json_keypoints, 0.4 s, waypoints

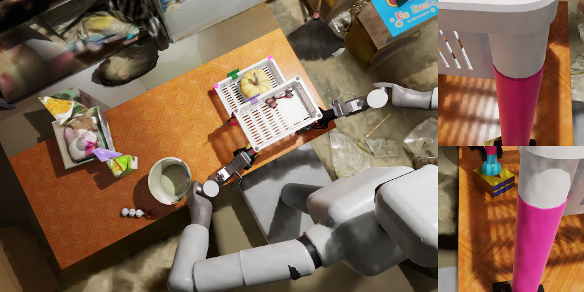R 297 -95 70, 14 86 -49, 99 -17 -1, 20. L 296 158 70, 16 -86 -49, -98 -19 1, 21. Camera 280 312 1258, 8 -4 -100, -46 -89 0
{"right": {"points": [279.9, -198.4, 128.4, 277.3, -91.7, 70.0, 316.7, -98.5, 69.6]}, "left": {"points": [277.4, 261.2, 128.7, 276.3, 154.3, 70.4, 316.1, 161.9, 69.9]}}

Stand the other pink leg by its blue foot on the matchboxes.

{"right": {"points": [279.9, -198.2, 123.5, 287.7, -93.0, 65.4, 307.4, -96.4, 65.4]}, "left": {"points": [277.9, 261.4, 124.1, 288.0, 156.4, 66.0, 307.6, 160.1, 66.1]}}
